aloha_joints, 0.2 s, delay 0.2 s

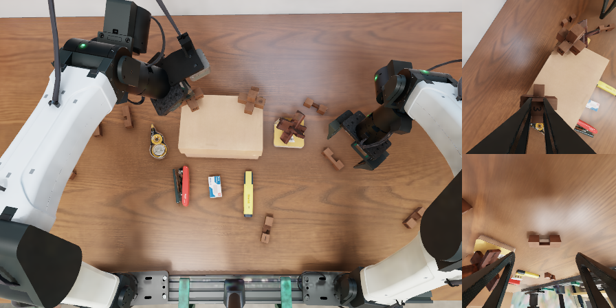R joints -8 116 80 -66 -10 42, 317 -270 58, -17 21 -96, -79 -61 1, 91. L joints -13 109 93 -53 24 47, 418 102 177, 26 -44 -86, -89 -46 -3, 17. Camera 145 4 705, 25 1 -97, 0 -100 -1
[-0.230, 1.908, 1.624, -0.919, 0.411, 0.823, 0.19, -0.139, 2.020, 1.389, -1.156, -0.180, 0.741, 1.00]

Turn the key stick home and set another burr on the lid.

[-0.243, 1.951, 1.638, -0.914, 0.404, 0.804, 0.00, -0.139, 2.020, 1.389, -1.156, -0.180, 0.741, 1.00]
